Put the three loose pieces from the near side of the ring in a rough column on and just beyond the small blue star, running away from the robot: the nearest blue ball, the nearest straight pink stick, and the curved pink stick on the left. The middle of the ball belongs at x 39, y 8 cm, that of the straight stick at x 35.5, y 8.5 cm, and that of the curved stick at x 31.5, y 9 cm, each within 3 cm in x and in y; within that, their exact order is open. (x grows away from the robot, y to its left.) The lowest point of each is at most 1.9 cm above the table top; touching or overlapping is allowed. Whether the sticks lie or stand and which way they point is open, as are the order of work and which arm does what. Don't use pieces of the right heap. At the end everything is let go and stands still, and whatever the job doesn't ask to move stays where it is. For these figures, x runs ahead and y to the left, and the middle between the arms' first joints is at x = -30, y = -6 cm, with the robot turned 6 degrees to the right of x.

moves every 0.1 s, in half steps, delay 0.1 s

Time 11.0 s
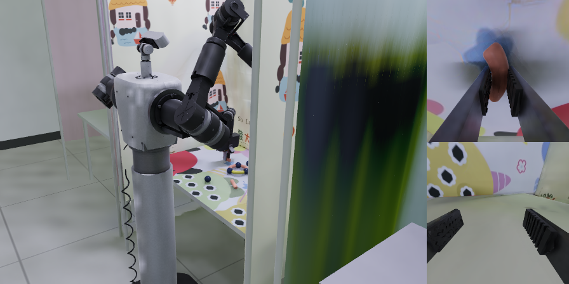C520 R586644603527595516576469557080e509512606 L521710757494599509421501438018e441650759

L498516499
L498510499
L500504500500500500514
L500502500500500500512
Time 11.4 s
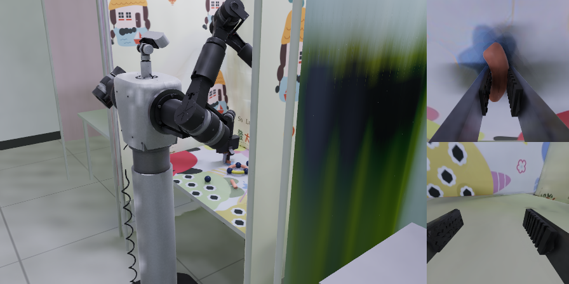C520 R586644603527595516576469557080e509512606 L521713757494599509421501438021e440651758

Le499508492
Le499508492
hold
hold
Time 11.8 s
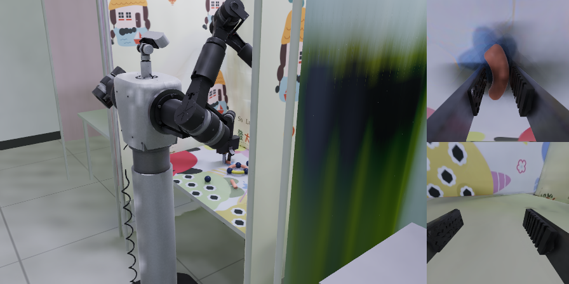C520 R586644603527595516576469557080e509512606 L521713757494599509421501439029e441651758

hold
L499484502
L500468500
L503448492
L503432482
